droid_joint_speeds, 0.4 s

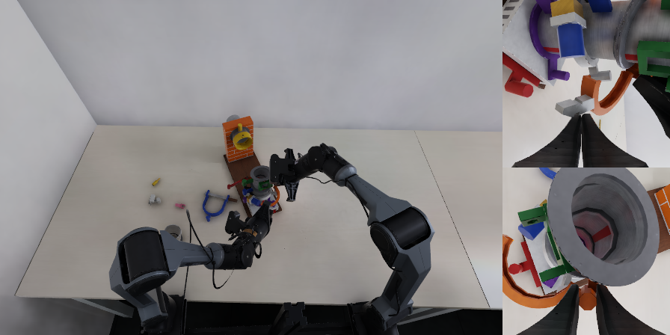R joints 20 106 -83 24 50 -78, 365 -29 158, 21 45 -87, 97 1 24, 13. L joints -70 97 -36 -64 -38 -54, 267 0 127, 78 -39 -49, 44 -22 87, 0. Camera -117 41 929, 57 2 -82, 3 -100 0

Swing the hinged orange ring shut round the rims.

[0.00, 0.00, 0.00, 0.00, 0.00, 0.00, 1.00, 0.40, -0.22, 0.15, 0.43, 0.24, -0.12, 1.00]
